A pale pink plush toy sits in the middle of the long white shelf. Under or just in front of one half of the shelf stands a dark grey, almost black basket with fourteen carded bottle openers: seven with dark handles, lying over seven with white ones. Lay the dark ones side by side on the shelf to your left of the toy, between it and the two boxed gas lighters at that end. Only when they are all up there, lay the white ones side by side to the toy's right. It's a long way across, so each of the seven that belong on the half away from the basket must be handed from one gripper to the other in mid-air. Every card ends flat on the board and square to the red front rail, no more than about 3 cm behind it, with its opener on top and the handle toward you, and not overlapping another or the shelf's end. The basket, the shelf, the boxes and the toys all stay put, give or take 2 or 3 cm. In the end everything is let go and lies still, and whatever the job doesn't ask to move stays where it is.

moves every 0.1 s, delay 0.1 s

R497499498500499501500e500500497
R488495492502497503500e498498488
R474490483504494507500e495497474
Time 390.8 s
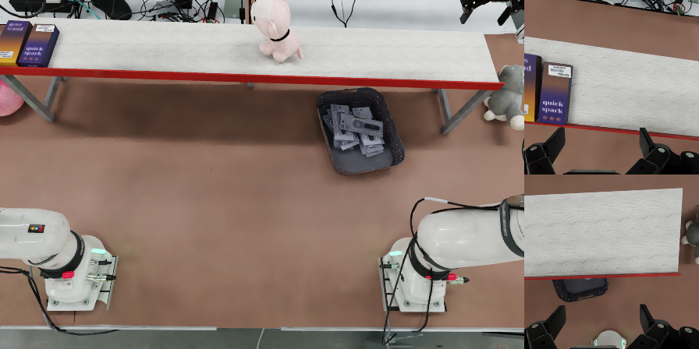C566 R637645414500600494600500496089e627599301 L367647436506599509599493510089e362601313

R455485470507490511500e491496455
R440481456510486513500e484497435
R428481443513484514500e474501417
R420488435515483512500e462508405
R417501431516484509500e448518399
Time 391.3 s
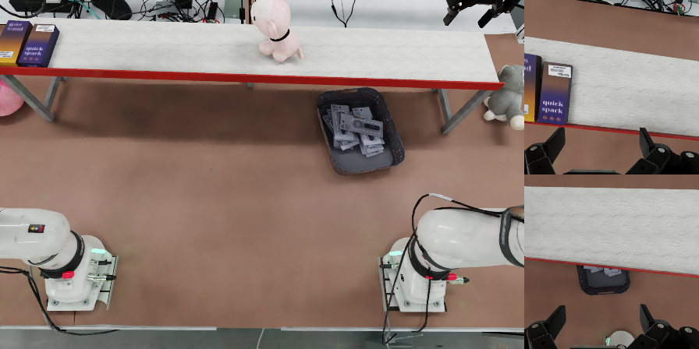C566 R614638403483599501598516512089e621600288 L367647436506599509599493510089e362601313

R419521433516486505500e434530400
R427543440515489502500e422544407
R442565452514493498500e412557417
R462583466513498495500e405569432
R486594480512503492500e402579448
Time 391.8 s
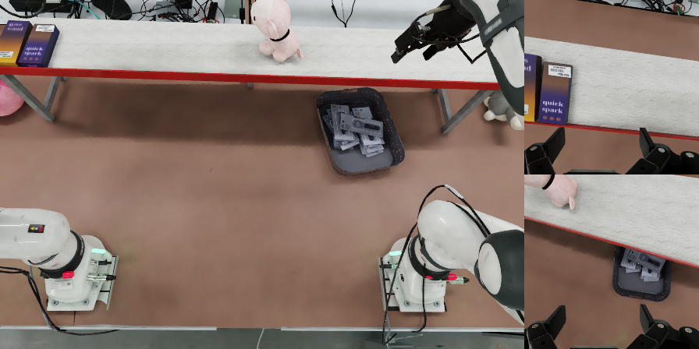C566 R582650382476597510593519531089e600611261 L367647436506599509599493510089e362601313

R510598493512507490500e404586463
R531594501512511489500e410590478
R546583506512512489500e420589489
R553568507511512489500e433583497
R551549507510511490500e448571501
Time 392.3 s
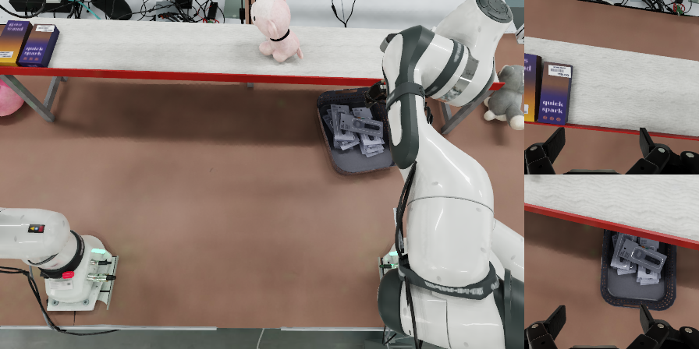C566 R587685381488597519597508523089e573633252 L367647436506599509599493510089e362601313

R539529506509508492500e464555501
R524512505508504495500e478538499
R511501504507501498500
R504496503506500499500
R502496503505499500500
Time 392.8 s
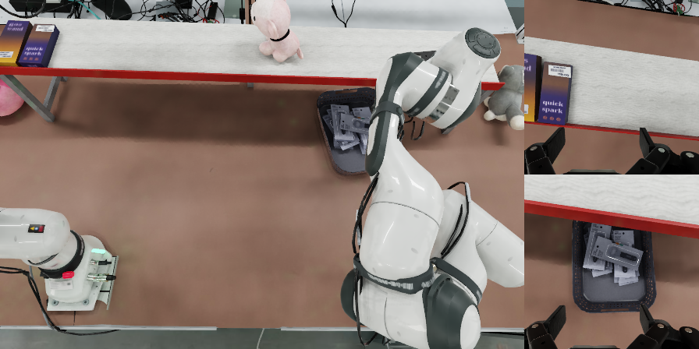C566 R596693381496597524599501516089e563646253 L367647436506599509599493510089e362601313

R502497503504499500500
R502497503504499500500
R503497502503499499500
R504498500
R503498500
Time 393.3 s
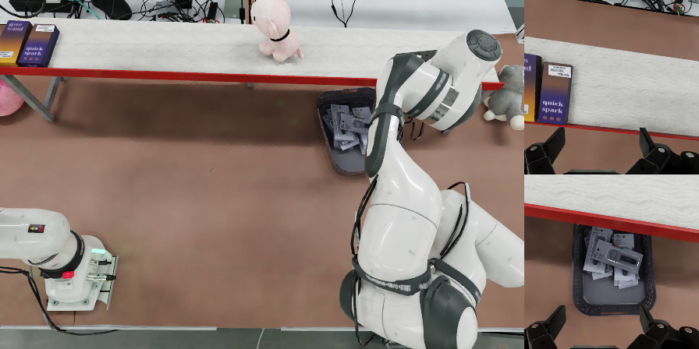C566 R597693382496596526599500517089e562647253 L367647436506599509599493510089e362601313

R502498500
hold
hold
hold
hold
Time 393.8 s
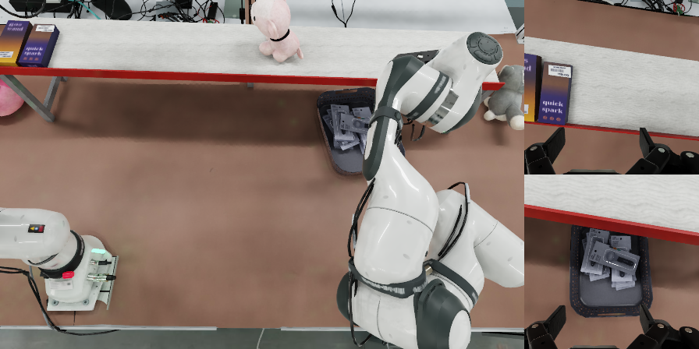C566 R597692382497596528599499516089e562649252 L367647436506599509599493510089e362601313

R498501499
R497501499
R497501499
R494512506502496501460
R492523513506493500460
R491534519509491499460
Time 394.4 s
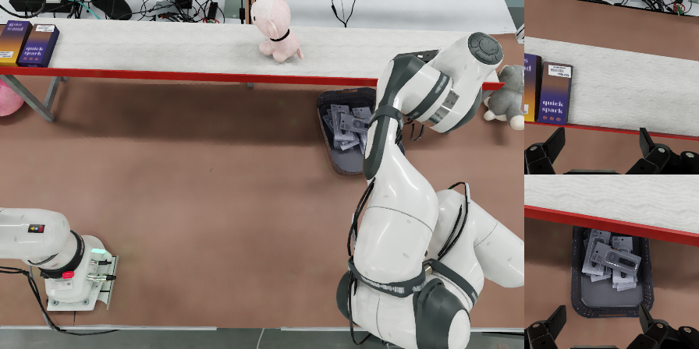C566 R596693384494595529598500520073e561650253 L367647436506599509599493510089e362601313

R494541521510490497468
R494543519511490497483
R493541518511489497492
R491540518511489498500
R490540518511488499500
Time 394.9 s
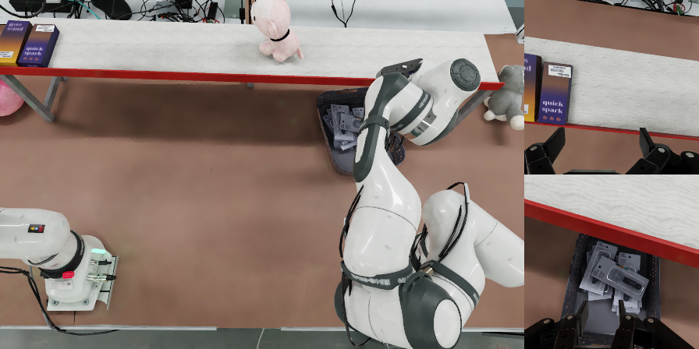C566 R593709394490590543594494534041e560652253 L367647436506599509599493510089e362601313

R490541518510488499500
R490542517510488500500
R490543516509488501500
R491543516509488502500
R492543516510488503500
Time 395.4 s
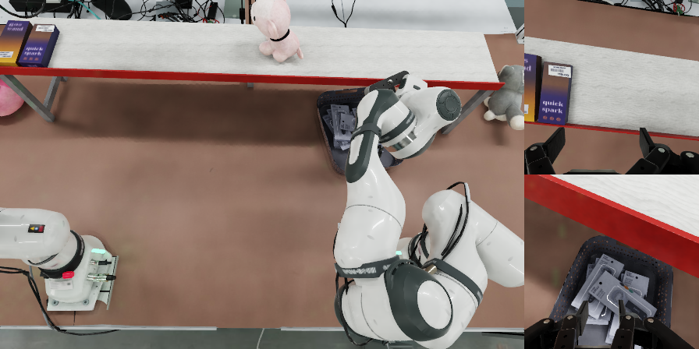C566 R589721401482583553588489546041e558653256 L367647436506599509599493510089e362601313

R493544516510488504500
R494545515511488505500
R494545513511488505500
R494545512511487508500
R494544511511485511500
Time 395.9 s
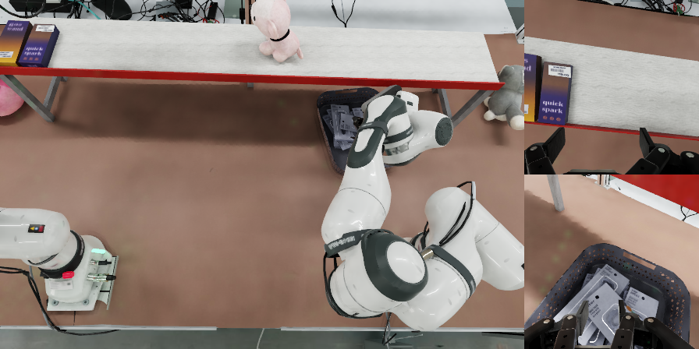C566 R588737408465569564579485559041e552655272 L367647436506599509599493510089e362601313

R499536508509483513500
R506529506507482514500e494488588
R516517500505482515500e502485598
R522508495504482516500
R525503489502485514500
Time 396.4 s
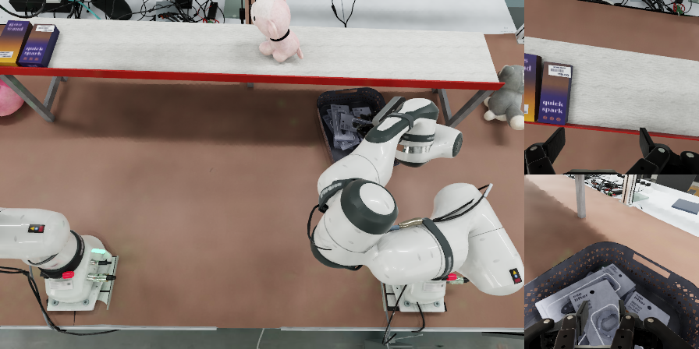C566 R593745411444556560566487574041e549658297 L367647436506599509599493510089e362601313

R524503484499487510500
R513504483497490506500
R505507486494490503500
R500510488493490501500e509507526
R500512489492489499500e507511522
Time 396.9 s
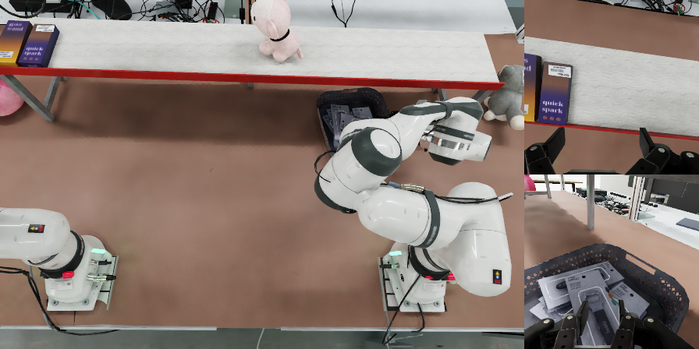C566 R605744408432549555558489581041e555659324 L367647436506599509599493510089e362601313

R503512490492490498500
R502510491492492499500
R499511494492493499500
R494511497492492500500
R491512498493491500500
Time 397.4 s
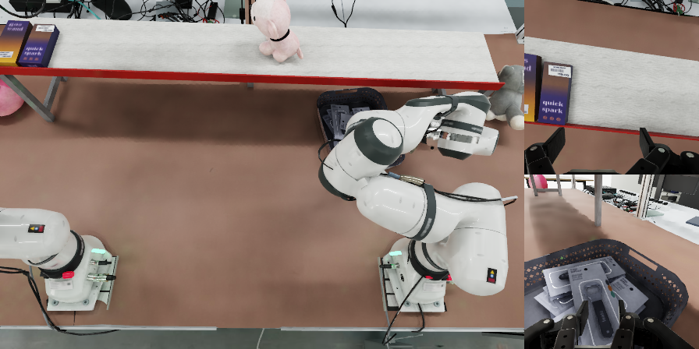C566 R608745409430550551553490584041e558661331 L367647436506599509599493510089e362601313

R490512500493491500500
R491513499493491500500
R491513496493493500500
R491512494493495500500
R491512491493496500500
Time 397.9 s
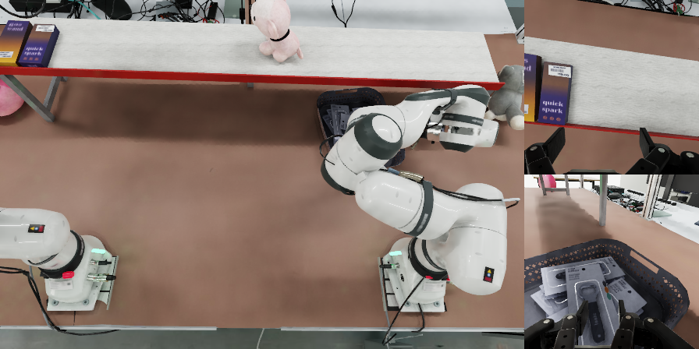C566 R608746412427551547549490587041e559664334 L367647436506599509599493510089e362601313

R490510489493496500500
R490510489493496500500
R490509489493496500500
R492508492494497500500
R494505495496498500500
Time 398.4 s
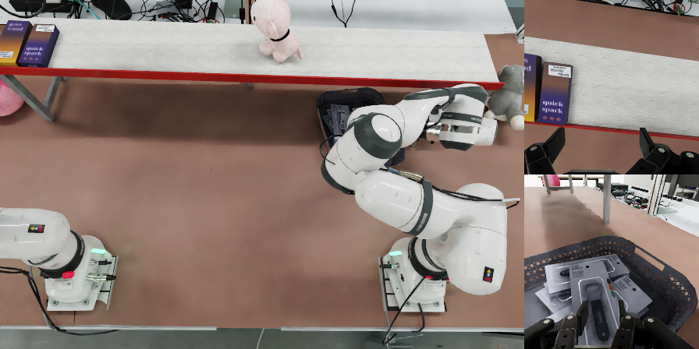C566 R606748410426553542546494589041e559664335 L367647436506599509599493510089e362601313

R496503498
R498501499
hold
hold
hold
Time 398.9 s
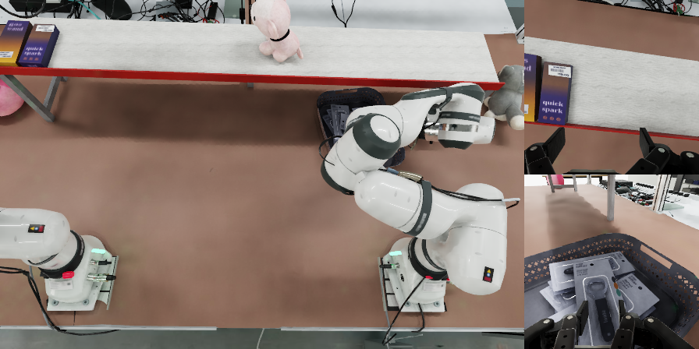C566 R606749409426553540545495589041e559665335 L367647436506599509599493510089e362601313

hold
hold
hold
hold
R501499501
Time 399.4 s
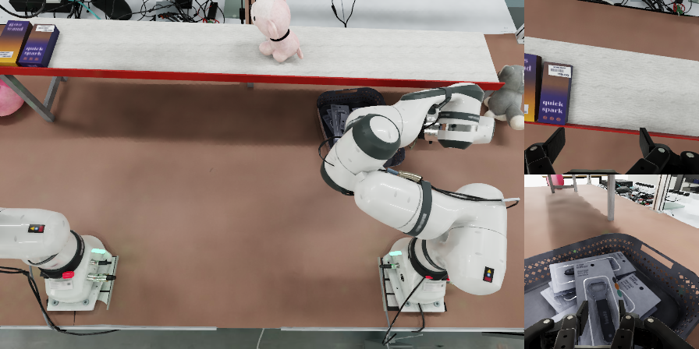C566 R605749409425553540545496589041e559666334 L367647436506599509599493510089e362601313

R501499501
R497504502499499499500
R493509504498497499500
R493510504498497499500
R494510504498497499500
R497509502
R499508501
R500507501
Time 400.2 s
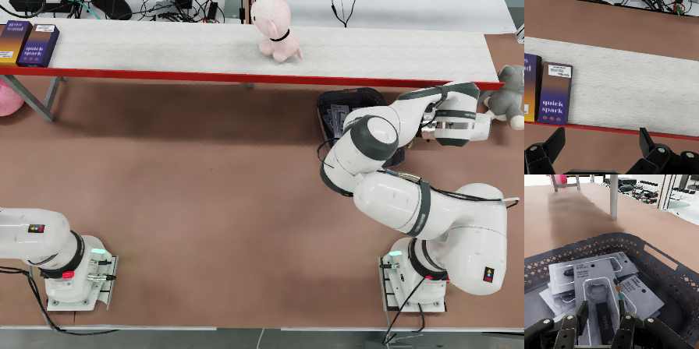C566 R603751410425554537542497590041e559667334 L367647436506599509599493510089e362601313

R500506501
R500506501
R501504502
R502503502
R503503502
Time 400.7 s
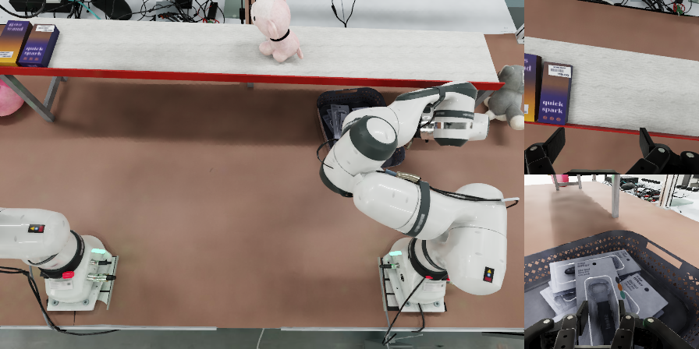C566 R603752410425555536542497591041e559667335 L367647436506599509599493510089e362601313

R503503502
R502503501
R501502500500500500460
R500502499500500500460
R500502499500500499461
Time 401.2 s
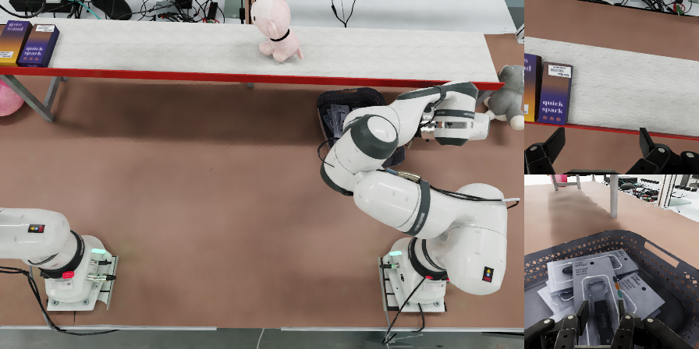C566 R603752410425555537542497591024e559667335 L367647436506599509599493510089e362601313

R499503499500500499476
R499503499500500499481
R499503499500500499481
R499502499500500499481
R499502499
R499497497
R499492495
R496487488502502501490
R492482480503504503490
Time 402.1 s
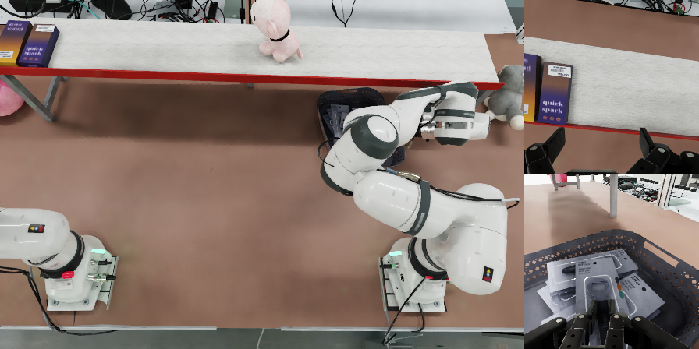C566 R604752410425555537542497591020e559667334 L367647436506599508599493510089e362601313

R489480478504505504490
R486479480504505504490
R484479485505505505490
R484478490505504505490
R485478494505504506490
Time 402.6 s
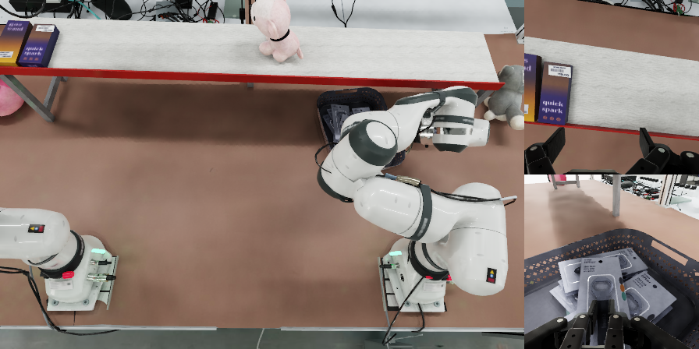C566 R601751404426556538544497590018e556664329 L367647436506599508599493510089e362601313

R487477496506504506490
R488477498506505506490
R491477500506505506490
R492478501505505506490
R494479502505504506490
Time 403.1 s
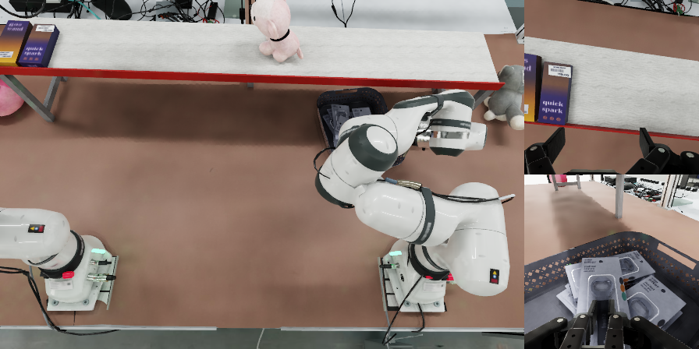C566 R598751402426555539545497589018e555662326 L367647436506599508599493510089e362601313

R495479503505504506490
R495479503505504505490
R495479503505504505490
R495481501504503505490e501485494
R496485500502502504490e502488495
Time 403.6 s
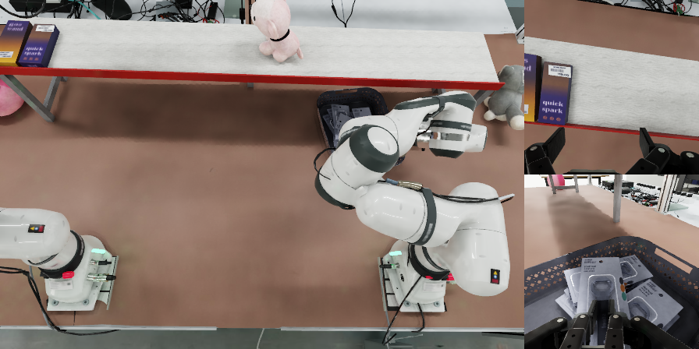C566 R598747403426551543547495588018e555660324 L367647436506599508599493510089e362601313

R497490500501501503490
R499495501
hold
R500502500
R501503500
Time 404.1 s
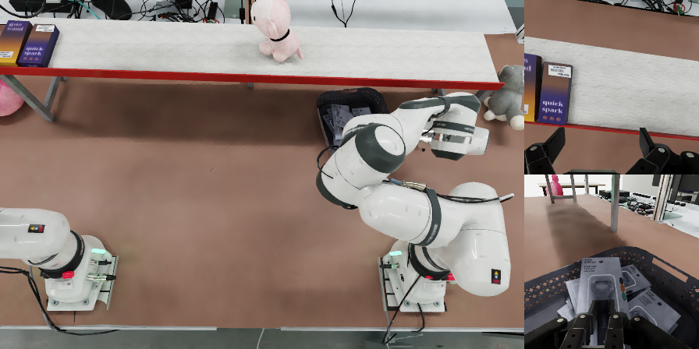C566 R597745403425549544549495587018e554657321 L367647436506599508599493510089e362601313

R501503500
R501503500
R501503500
R501503500
R501503500
R501503500
R501503500
R487500498 L509504496500498500500
R474498496 L519508492501496501500
R461495495499499498490 L527512488501494501500
R454492495 L532513484502494501500
R451488495499501497490 L532513480503493502500
R453484494499502498490 L529511478503493502500
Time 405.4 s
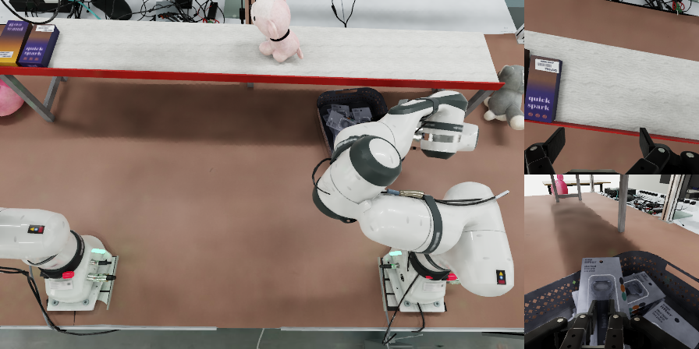C566 R583744402425552540545496589018e551656308 L378652434507599508598492516089e363601310

R456481493499503498490 L527511477504492503500
R459479494499504499490 L526511477504492503500
R461478493499505499490e511467439 L526511478504492504500
R462477493499506500490e515467439 L526512478504493504500
R463476491499507500490 L525512479504493503500
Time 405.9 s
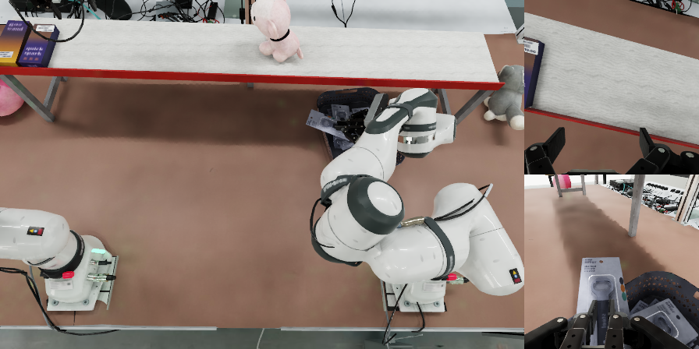C566 R566738401428557539545496589018e550653285 L390656428505599510597493523089e365600304

R463476489499508501490 L525512479504493503500
R464476487500508500490 L524512479503492503500
R465477486500509500490 L524511480504492504500
R467477485500509500490 L525511481504493504500
R468477485499509500490 L525511481504493504500
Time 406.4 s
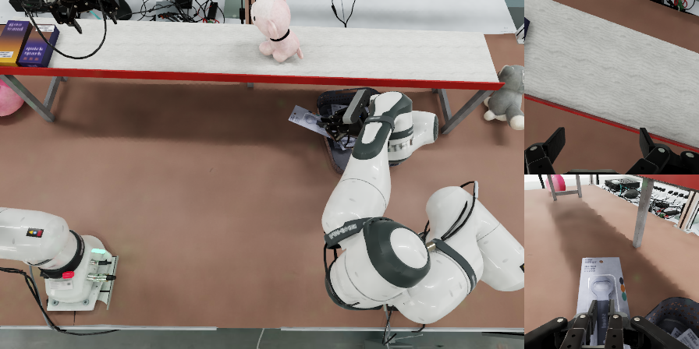C566 R550729398432559544551496586018e557650263 L401661422502599511595495531089e366599300

R469477486499508500490e529486454 L525511481504493503500
R469476488499508499490 L524511481504492503500
R469477490499508498490 L523510482504492503500
R469478490499508497490 L523510482504492503500
R470479489499508496490 L524510482505493503500
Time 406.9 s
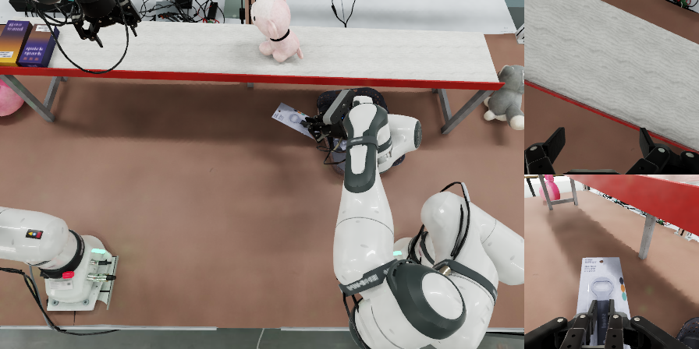C566 R537721393435558548557497582018e565649248 L412666417500599512592496538089e367599298

R471478489499508495490 L524510483505493503500
R472477489500508495490 L524510482505493504500
R472476490500508495490 L523510482504493504500
R473475490501508495490 L524510483504493503500
R473475491501508496490 L524510485504493503500
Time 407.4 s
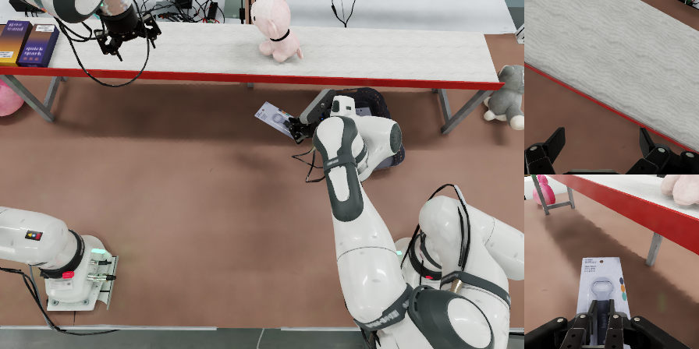C566 R521713387440561552564497577018e572648239 L424671410496599513589498546089e369599296

R473474491502507496490 L524510486504493503500
R473473491502507496490 L525511487504493503500
R473472492502508496490 L527512488504493503500
R472471492503508497490 L528513489504493503500
R471470492503507498490 L529514490504493502500
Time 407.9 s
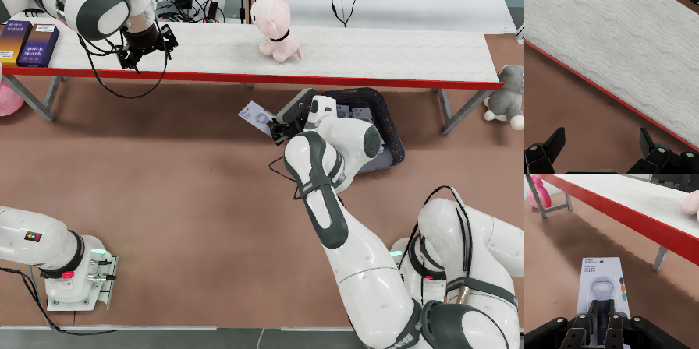C566 R509705382445563555568496573018e576649235 L434675404493599514585499552089e370599296

R471470492504507498490 L529515491503493502500
R471470493504507498490 L529515492503493502500
R471469493504507499490 L530514492503493502500
R470469493505507499490 L531513492503493502500
R470468493505507499490 L532512493503493502500
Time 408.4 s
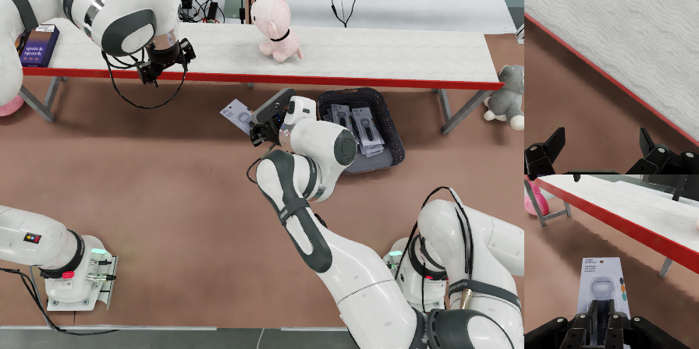C566 R494696376450564558573496568018e577649234 L445681398489598515580500560089e373600299

R480475498505506499490 L524507498503495502500
R482476499505505499490 L523506499502495501500
R485476501506505499490 L522504500502496501500
R485476502506505499490 L521504500502496501500
R489478504505504500490 L517502501502497501500
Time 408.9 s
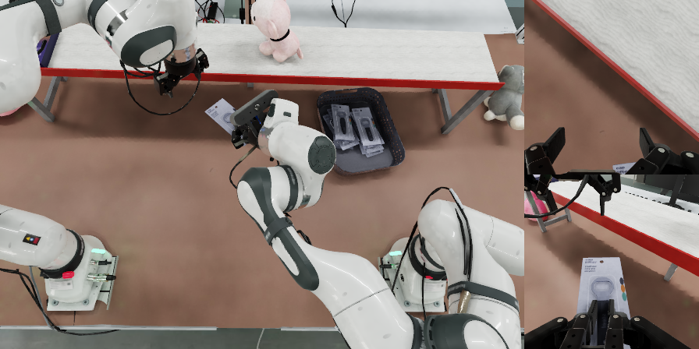C566 R486691371452563561576495565018e577651233 L453685395487598515577500564089e375600302

R491479506505504500490 L515502501502497501500
R493480508505504499490 L513501501502497502500
R494481509504504499490 L512500501502497502500
R493481509504503499490 L512500501501497502500
R494482509504503499490 L511500500501498501500
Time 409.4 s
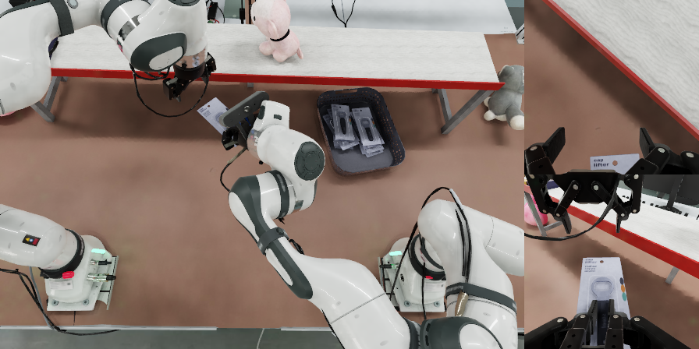C566 R481689370453562563578495563018e576653233 L457686394487598516575500566089e376601305

R495483509504503498490 L509500501501498502500
R495484508503503498490 L508499501501498502500
R495484508503503498490 L508499501501497502500
R498485508503502499490 L506498501501498502500
R500486509504502499490 L504497502
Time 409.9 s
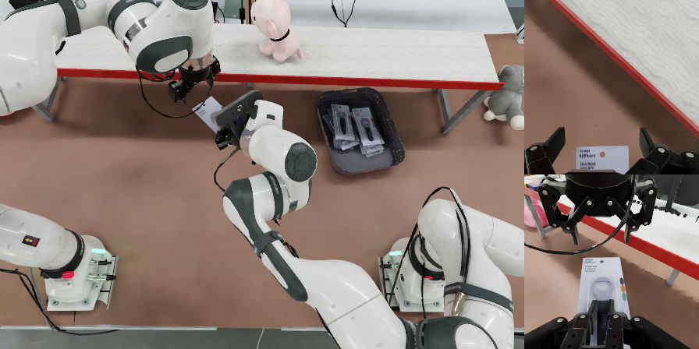C566 R479687369454562563579495562018e575654233 L459687393486598515574500567089e377601306

R503487510504502499490 L503497502
R503488510503502499490 L502496502
R503488510503502499490 L502496502
R503488510503501499490 L502497502
R502489509503501499490 L502498502
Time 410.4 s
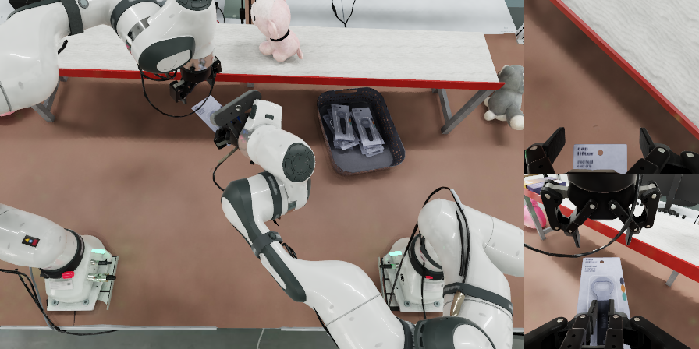C566 R479686370455562565579494561018e575655233 L459687393485598516574500568089e377602307

R502492506
R501496503
hold
hold
hold
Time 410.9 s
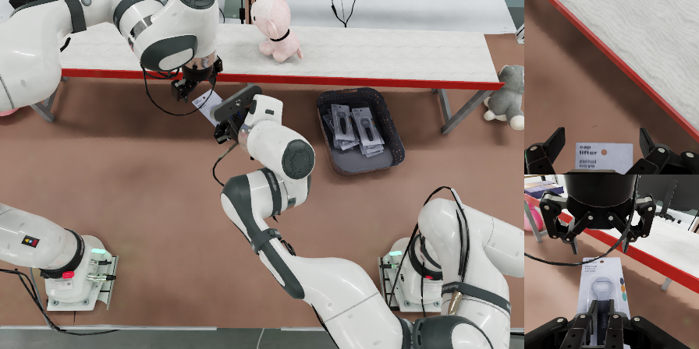C566 R479684372456561566579492560018e574655234 L460687394485597516574501568089e378602308

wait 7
L503505497
L506511495500501500500
L510513491
L513515488500502499500
L512513490
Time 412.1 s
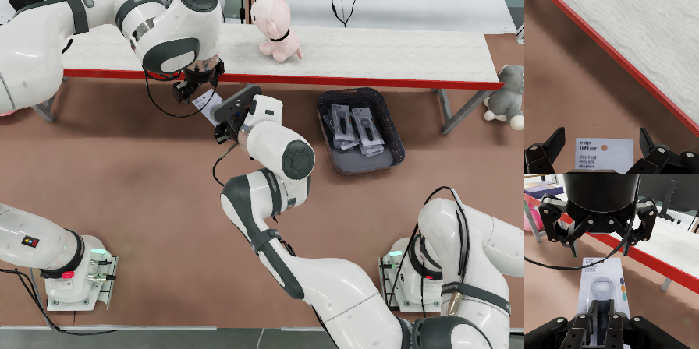C566 R479684372456561566579492560018e574655234 L461688391484597516574501567089e378602308

L509510494
L506508497
L505506499
L504506500
L504506501
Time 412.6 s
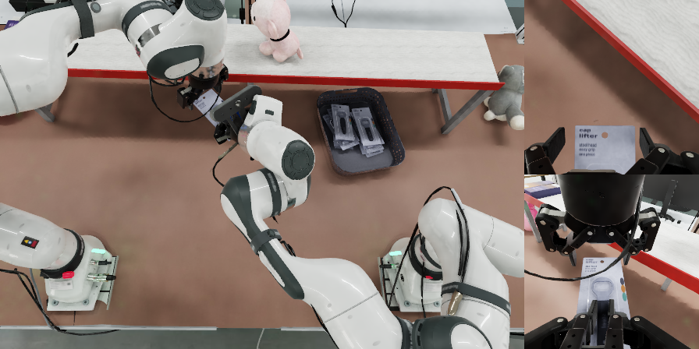C566 R479684372456561566579492560018e574655234 L463689389484598516575501566089e379602308

L504506501
L503506501
L503506501
L503506501
L502506501
L501505500
L500503500501500500460
L500500501500500500460
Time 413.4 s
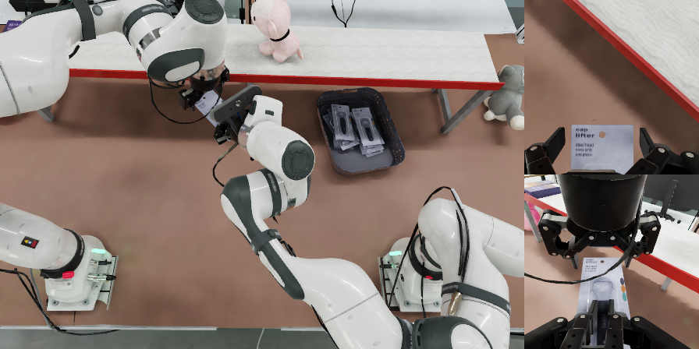C566 R479684372456561566579492560018e574655233 L464691389486598516575500566089e379602308

L500499501500500500460
L500499501500500500460
R499500500500500500523 L499498500500500500460
R499499500500500500523 L499497500500500500460
R499500500500500500523 L499497500500500500460
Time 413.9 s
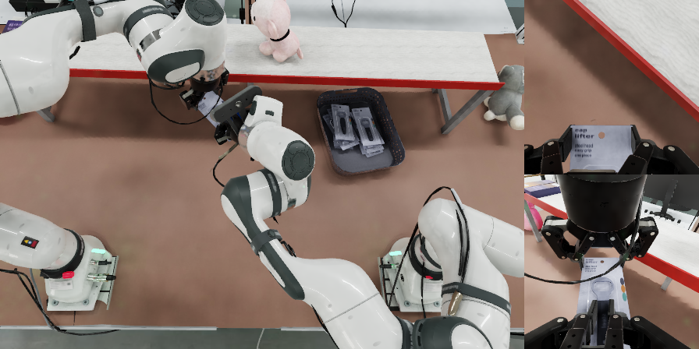C566 R480684372456561566579492560027e574655233 L464691389486598517575500566069e379602308

R499500500500500500513 L499497500
R505498495 L494497506
R510496489 L489496512
R521495484500501500500 L480495521
R532495481499502499500 L472494529500502500490
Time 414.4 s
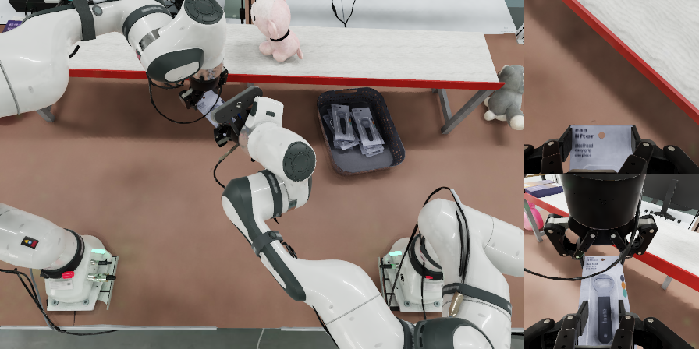C566 R481684370456561566579492560040e576655232 L463691391485598516574500567069e378602308

R541503488498505499500 L465492532500505500490
R546512497497507498500 L461489532501508500490
R536512503498506498500 L470490520501507500490
R535516510499507497500 L468488516501508499490
R535518514499508497500 L465488513501509499490
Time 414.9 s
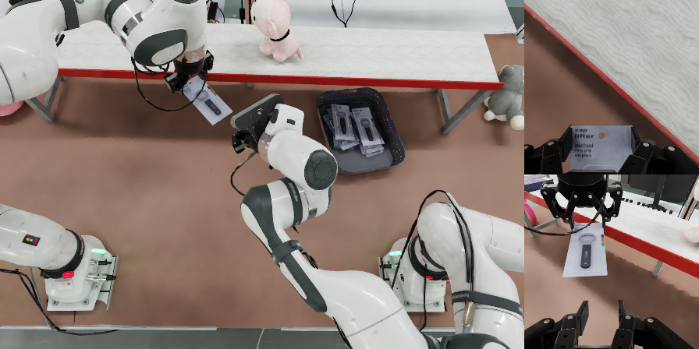C566 R494687368460563566583494556040e583655227 L452689403486597517577500564069e376602309

R527514511500506497500 L471490508501507499490
R530517512500507497500 L467490510500508499490
R532520512499508497500 L465491511500509498490
R525516509500506497500 L473493507499507498490
R529518511500507497500 L469495509499507498490
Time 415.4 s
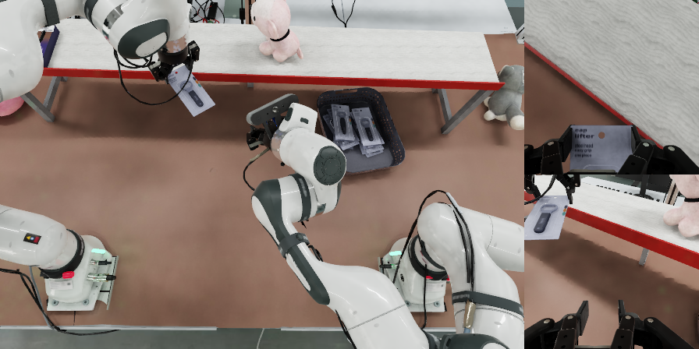C566 R504694372466567566587495549040e583655227 L441687410486597520582500557069e374601306

R531519513500508498500 L467495511499508498490
R525515511500506498500 L475496506499507497490
R528517513500507498500 L471496509499508497490
R531519514500507498500 L468496511499509497490
R524515512500506499500 L475496506499507498490
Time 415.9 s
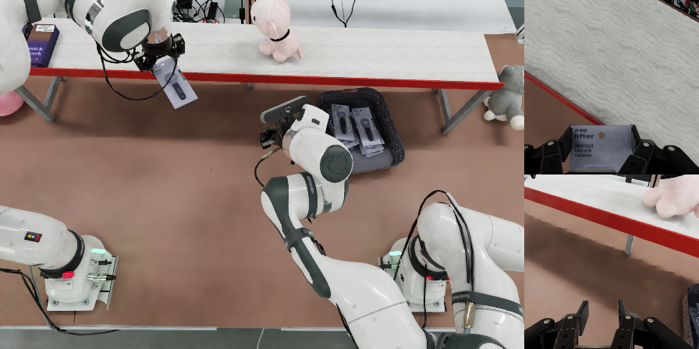C566 R514700375473569567590494543040e583656227 L431687417487597522587500550069e372600305

R527517514500507499500 L471496509499507498490
R529519517500507500500 L469496510499508498490
R522514515500506500500 L476496506499507497490
R526517517500506500500 L472496509499508497490
R528518519500507500500 L469496511499508497490
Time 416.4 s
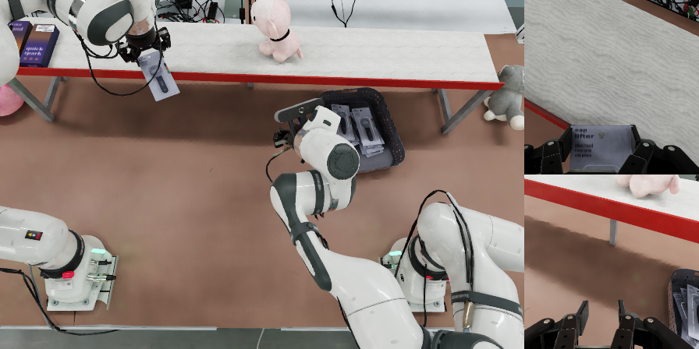C566 R525707379479572566593494536040e582656227 L421686423488597522590501544069e371600305

R521514515500505500500 L476496507499507497490
R525516517500506500500 L473496509499507497490
R527518518500506500500 L470496512499509497490
R521514515500505501500 L478497507499507497490
R525516517500505500500e486507508 L474497511499508497490
